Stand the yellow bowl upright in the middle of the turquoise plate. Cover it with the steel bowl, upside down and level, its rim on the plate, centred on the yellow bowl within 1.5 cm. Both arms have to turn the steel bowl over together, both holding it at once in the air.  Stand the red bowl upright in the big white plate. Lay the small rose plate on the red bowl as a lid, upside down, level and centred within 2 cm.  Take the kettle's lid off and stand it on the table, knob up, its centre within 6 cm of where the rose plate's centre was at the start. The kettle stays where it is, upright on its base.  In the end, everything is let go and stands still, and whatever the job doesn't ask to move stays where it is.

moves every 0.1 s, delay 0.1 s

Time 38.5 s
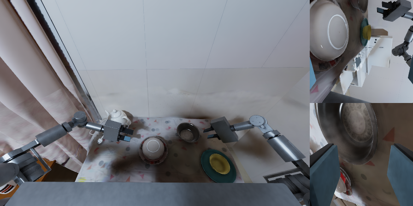C541 R589663351441576526560563451041e636616270 L462648338594534492534406497079e365608291 E500541

R507506503507491494500
R503503502503496497500
hold
hold
hold
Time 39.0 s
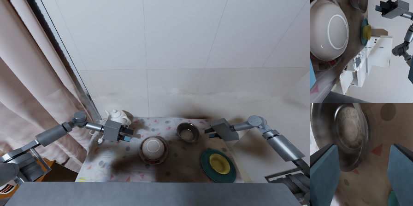C541 R592666352444578527570562465041e636615270 L462648338594534492534406497079e365608291 E500541

R497505502
R493510504
R486519507
R482526510
R480527509
R482523508
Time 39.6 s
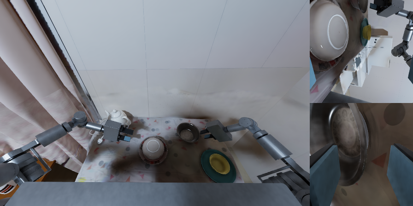C541 R586675356444578527570562465041e630617273 L462648338594534492534406497079e365608291 E500541

R486517506
R490513504
R495507502500500500491
R498502500500500500491
R500500500500500500482
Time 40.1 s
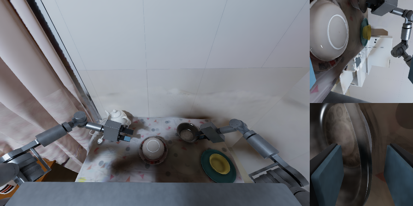C541 R581682358444578527570562465033e625619276 L462648338594534492534406497079e365608291 E500541

R500500500500500500482
R500500500500500500485
R500500500500500500488
R500500500500500500491
R500500500500500500495
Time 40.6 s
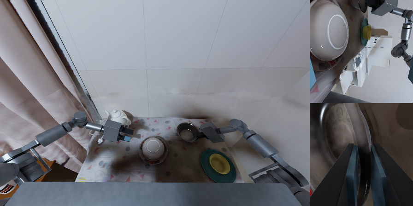C541 R581682358444578527570562465009e625619276 L462648338594534492534406497079e365608291 E500541

R500494500500500500495 L502498499500500498500
R500487500500500500495 L504495498499501496500
R496473496501499501491 L508491495499502493500
R492461492501498502491 L513488492499502491500
R480460481501495505491 L520485487499502490500
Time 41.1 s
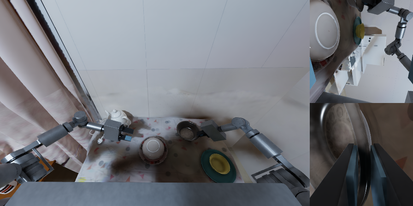C541 R579673357443578527570563466009e627618275 L464644337596526490526404497079e367610290 E500541

R469462471502493507491 L525483484499502489500
R464470464502492507491 L527485482499503489500
R462475461502493507491 L528487483499503489500
R460479461502494507491 L524490486499502492500
R458482459503493507492 L520493489499501494500
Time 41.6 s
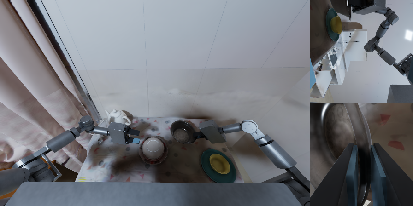C541 R561655341431569522565572477009e629622267 L477636328599507485507400499079e373617288 E500541

R457484459503493508492 L513496493499501495500e512510494
R456484460502493508492 L508498496499501497500e510508496
R460486466502493507492e481515487 L504499499
R463487472502494507492e480514489
R474490482502496505492
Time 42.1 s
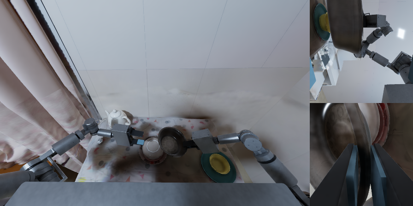C541 R539646321420558516556582488009e624628258 L482634326599501483501400500079e378620286 E500541

R484493489501498503492
R493497495
R498499499
hold
hold
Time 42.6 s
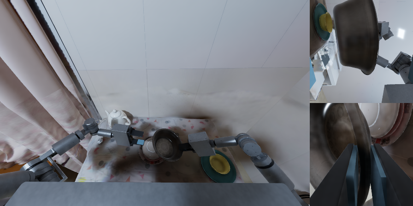C541 R533644317417554514554584491009e621631257 L482634326599501483501400500079e378620286 E500541

L506502498500500499500
L512503497500499498500
L524505494499499497500
L532507492498500496500
L532503493
L530500495
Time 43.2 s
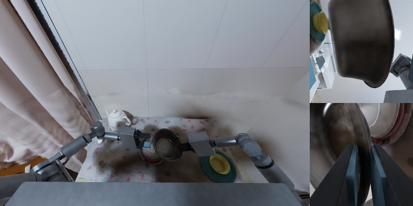C541 R533644317417554514554584491009e621631257 L493636323599496484497400502079e386624285 E500541

L523499496
L517499497
L508500498500500500495
L502500499500500500495
L500500500500500500494
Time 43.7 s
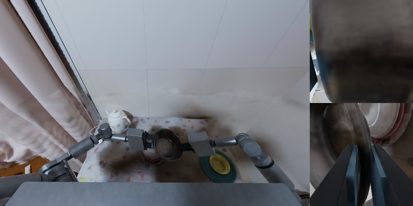C541 R532644317417554514554584491009e621631257 L503636321599496484496400502077e393625285 E500541

L500500500500500500494
L500501500500500500494
L500500500500500500494
L500499500500500500494
L500500500500500500494
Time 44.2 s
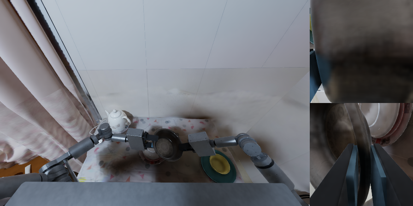C541 R532644317417554514554584491009e620631257 L503636321599496484496400502067e393625285 E500541

L500500500500500500494e503503497
L500500500500500500507
hold
hold
hold
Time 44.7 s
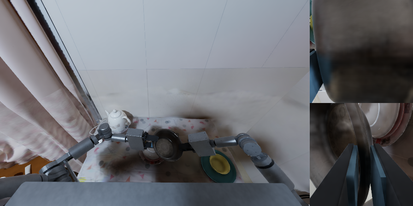C541 R533644317417554514553584491009e620630257 L502637322599497484497400501065e393625285 E500541

R500501498494500501492 L500500500493500501500
R499501496488500503492 L500500499487500502500
R498499493479500504492 L500499498479500504500
R498498490472500505492 L500498498471501506500
R498496491467500507492 L499497497466501507500
R498494490463500508492 L499497498463501507500
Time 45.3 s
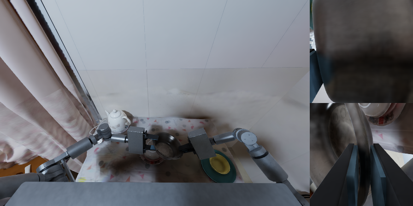C541 R532644314414551498548580463009e620629262 L502637321599498485503406533065e390624286 E500541

R498492491463501507492 L499497498463502507500e494493507
R497491491462501507492 L500497500462502507500e496493507
R498490492463502507492 L500497500462501507500
R498487493462502507492 L500497501462501507500
R498488496462501507492 L500498501463502507500
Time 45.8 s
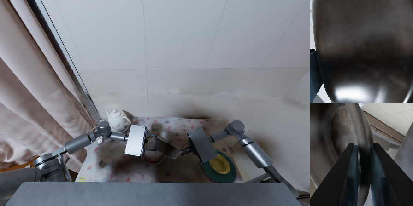C541 R531638308407521470536534413009e615627269 L502635320598501482517461591065e386619291 E500541

R498487498462502506492 L500498502462502506500
R499487500462502505492 L500499503463502506500e506499503
R499487501462502506492 L500499503463502506500e508501501
R499486503462502506492e490509489 L501498504462501505500
R500487505462501505492 L500500504462501505500
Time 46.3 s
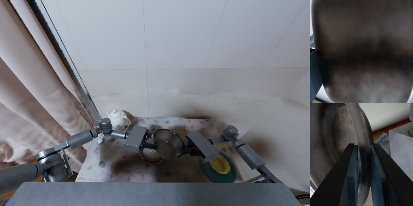C541 R530631307405485471532469410009e612629268 L502633321598498479521535591065e388616295 E500541

R500487508461502506492 L500501503461502505500
R501489509462502505492 L501501503462502505500e507503499
R501491510463501505492 L501501503463501505500e505507495
R501493511462500505492 L501501503462500504500
R501496510465500504492 L500503501465500504500
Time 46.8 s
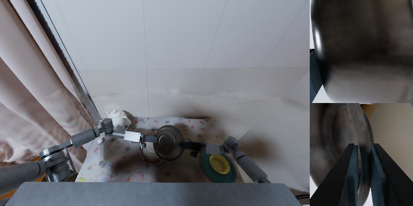C541 R531624313408462496536419454009e611634258 L502632323598492479516590541065e391615296 E500541

R501497510468500503492 L500503500469500504500
R500499507477500502492 L500502500478500502500
R500500505485500502492 L500503500485500502500e500503498
R500500502493500501492 L500502500493500501517
L500500499499500500517
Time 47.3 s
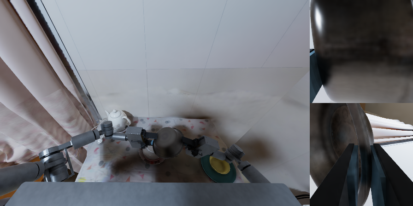C541 R531623317410459515541409493009e613636249 L502633323598489484510599497070e390615296 E500541

L500500500500500500507
hold
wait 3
L495501501
L490502502
L478503504
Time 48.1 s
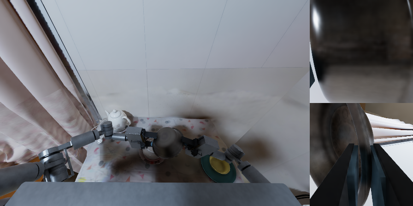C541 R531623317410459515541409493009e613636249 L502633323598489483510599496081e390615296 E500541

L467504505
L463505506
L463505507
L475504505
L485503503
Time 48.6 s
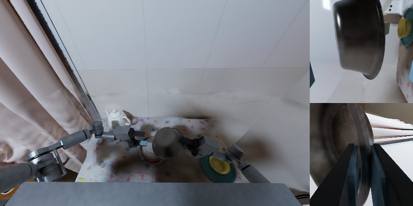C541 R531623317410459515541409493009e613636249 L486635325598489483510599496081e381614294 E500541

L493501501
L498501501
hold
hold
hold
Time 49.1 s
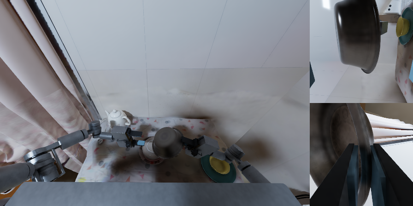C541 R531623317410459515541409493009e613636249 L482636326598489484510599496081e378613294 E500541

hold
R503501500 L497499502505499501495
R505502499499501499492 L495498503509499501495
R510504499499503497492 L490496506519497503494
R515505498499503497492 L486494510528494504494
R522507497498504496492 L479492513538493505494
R526509497497505494492 L476491515544493507494
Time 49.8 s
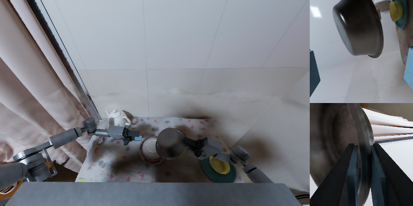C541 R536624317409462519537407493009e618635245 L477634330599499488505594533071e370611292 E500541

R531510497497505493492 L472491518547495509494
R534510496498505494492 L470491519548497511494
R536511496498505494492 L469490521548498512494
R535512496498505494492 L470491520546500513494e480493488
R536512496498505494492 L469492522546503515494e485493491
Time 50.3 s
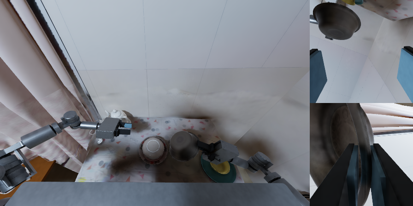C541 R551629315408473528527404494009e628631236 L463630339598519503490539591060e356604288 E500541

R535511496498505494492 L469491523545505516494
R535513496498505494492 L469494523544506518495
R534514496498504494492 L469493523544508519500
R535515496497504494492 L468495524543510521500
R534515496498505495492 L470497524541512523500
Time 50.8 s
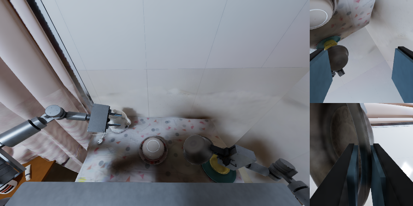C541 R572636312409485538515401497009e639625227 L445626354589541521506444583051e348598285 E500541

R533516496498505494492e507494489 L471497524540514524500
R533518497497505494492 L471498525539515525500e499495502
R532519497498505494492 L472501525537517527500e502496505
R530520497498504494492 L475502524535518528500
R526520497498504495492 L476503523533520529500
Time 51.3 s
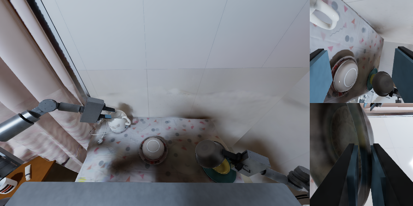C541 R588644310411496546505400499009e643621222 L430626366574557534553418523051e346593286 E500541

R523520498498504495492 L477505523532521530500
R518517498498503496492 L481508522529522530500
R514513499499503497492 L483511520526523532500
R509508499500502498492 L487509517521519527500
R505505499 L490508514516516522500
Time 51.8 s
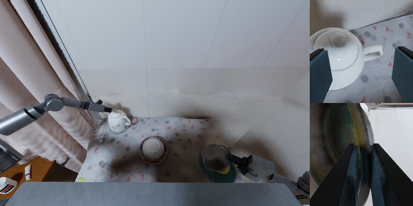C541 R600654309415505552496400503009e645619221 L418630379552571547582474449051e348588291 E500541

R502503500 L494505509511511515500
L497503505506506508500e503504501
L498502502503503504500
hold
hold
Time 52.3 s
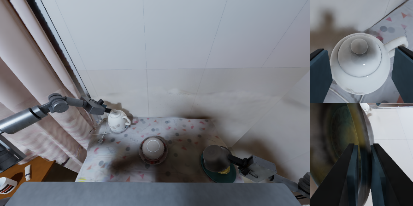C541 R601656309415505552496400503009e645619221 L415632383544573552576500435051e349588293 E500541

hold
R501505500
R501510500501500502492
R500510501
R500508501
R500504500500500500514
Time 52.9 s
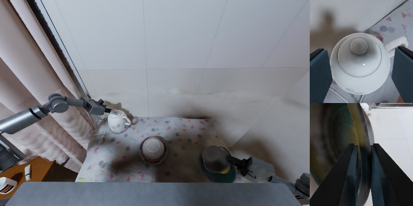C541 R601658309415503552497400502009e643621223 L415632383544573552576500435051e349588293 E500541

R500501500500500500511
R500501500500500500506
hold
hold
hold
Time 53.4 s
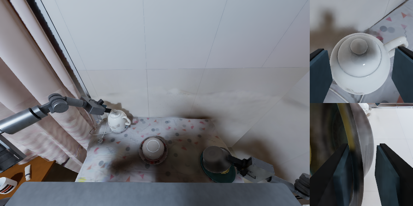C541 R602659309415503552498400502019e643621224 L415632383544573552576500435051e349588293 E500541

hold
R502502499499500499500
R503503498498500497500
R505505497496500494504
R506507496495500492500
R506509496495500490509
R506510495493500489507
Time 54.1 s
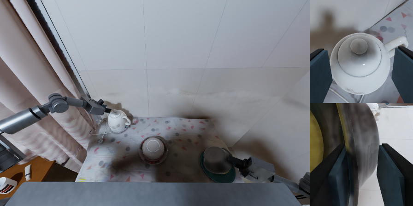C541 R604662308416515552488401508025e646618221 L415632383544573552576500435051e349588293 E500541

R506511495492500488509
R506512495493499487506
R505511495493499488513
R505510496493500490511
R505511496495500491514
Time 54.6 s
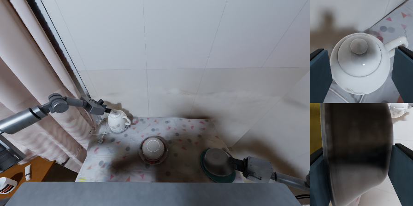C541 R607668306422540548466408521045e653609217 L415632383544573552576500435051e349588293 E500541

R505511496496500493510
R505509496497500496514
R505508496498500498511
R505509497499500499514
R504509498500500500510
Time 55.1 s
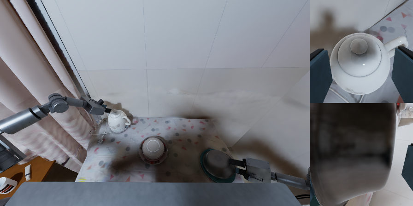C541 R610673304426550546458413527070e655606217 L415632383544573552576500435051e349588293 E500541

R503509498500500500508
R502510498500500500505
R502509499
R501507500
R501505500
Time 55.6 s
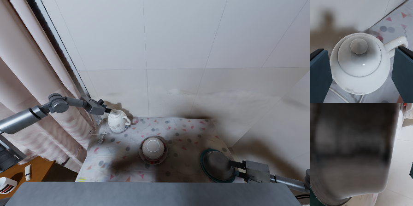C541 R611678303426550545458414527081e654608218 L415632383544573552576500435051e349588293 E500541

R500504500
R503502498
R507500496
R510498495
R511497493
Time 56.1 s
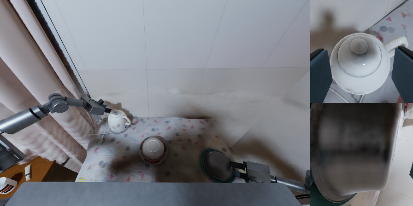C541 R613679302426550545458413526081e654608218 L415632383544573552576500435051e349588293 E500541

R518491489
R524485486
R520488488
R514493492
R507496496
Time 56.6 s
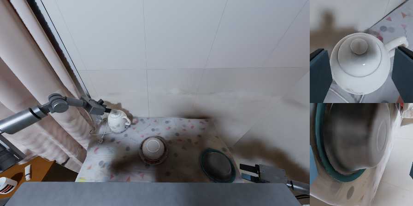C541 R622674296426550545458413526081e657603214 L415632383544573552576500435051e349588293 E500541

R502499500
hold
hold
R501494499 L502504504500500500495
R502488498 L504509507500500500495
R506474496 L508516512
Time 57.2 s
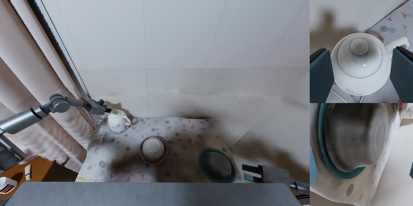C541 R623671295426550545457413526081e658600213 L416633384544573552576499435047e351588294 E500541

R510462494 L511522517
R513460492 L512522516
R513460492 L513520514
R509471494 L511516511
R506483497 L508511507
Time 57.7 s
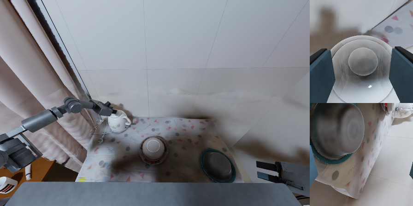C541 R629652292426550546458413526081e663587208 L421644392544574551576499435046e359593298 E500541

R503493498 L504505504500500500494
L501501501500500500494
L500500500500500500489
L500501500500500500489
L500501500500500500489
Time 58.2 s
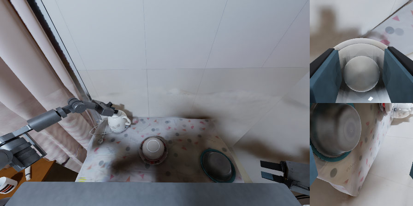C541 R630649291426550545457414526081e664583207 L423646393544573551576499435032e362594299 E500541

L500500500500500500489
L500500500500500500489
L500500500500500500489
L500500500500500500494
L500494500500500500494
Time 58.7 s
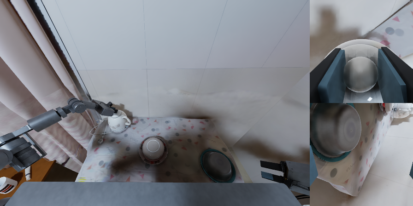C541 R630649291426550545457414526081e664583207 L423646393544573552576499435025e362594299 E500541

L500487500500500500494
L501477496500501500504
L501470492500502500500
L505478472499508501500
L508489453499513502500
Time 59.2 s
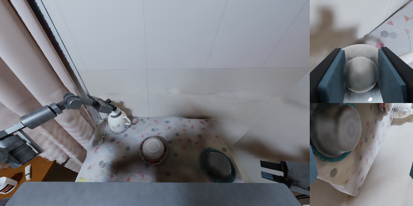C541 R630649291426550545457414526081e664583207 L424636389546574549574499432025e358590299 E500541

L510495445499516503500e478504480
L509500441498518503500e481505480
L511507439498520501500
L510514442499520501500
L509524445499521501500
